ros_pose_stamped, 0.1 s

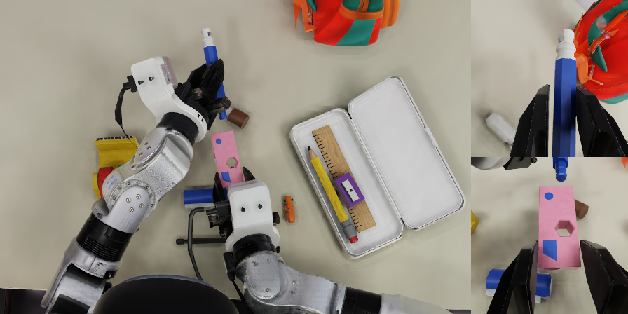R 281 -23 53, 90 29 -33, 28 -96 -6, 30. L 422 12 90, 90 -29 -32, 0 -75 67, 16. Camera 60 -42 913, 28 2 -96, 6 -100 0
right_pose: {position: {x: 0.2805, y: -0.0230, z: 0.0529}, orientation: {x: -0.811, y: -0.098, z: -0.566, w: 0.108}}
right_gripper: {position: 0.0304}
left_pose: {position: {x: 0.4225, y: 0.0117, z: 0.0900}, orientation: {x: 0.790, y: 0.189, z: 0.498, w: 0.302}}
left_gripper: {position: 0.0160}

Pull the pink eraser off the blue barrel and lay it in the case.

right_pose: {position: {x: 0.2808, y: -0.0232, z: 0.0531}, orientation: {x: -0.811, y: -0.098, z: -0.567, w: 0.108}}
right_gripper: {position: 0.0005}
left_pose: {position: {x: 0.4216, y: 0.0098, z: 0.0900}, orientation: {x: 0.792, y: 0.184, z: 0.498, w: 0.303}}
left_gripper: {position: 0.0000}
